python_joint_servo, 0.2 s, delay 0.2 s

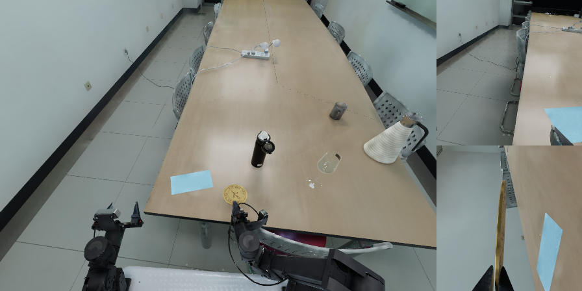R joints 59 76 14 54 46 95, 270 -98 142, 97 22 -13, -12 -3 -99, 3. L joints 3 0 1 -1 -2 -2, 241 320 160, 100 8 -3, 8 -100 3, 87. Camera -61 -41 860, 66 2 -75, 4 -100 1
right.servo_j([1.037, 1.333, 0.251, 0.942, 0.807, 1.651])
right.gripper.move(0.003)
left.servo_j([0.052, 0.000, 0.016, -0.018, -0.028, -0.029])
left.gripper.move(0.087)

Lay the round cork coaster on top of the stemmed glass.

right.servo_j([0.887, 1.123, 0.211, 0.798, 0.759, 1.613])
right.gripper.move(0.000)
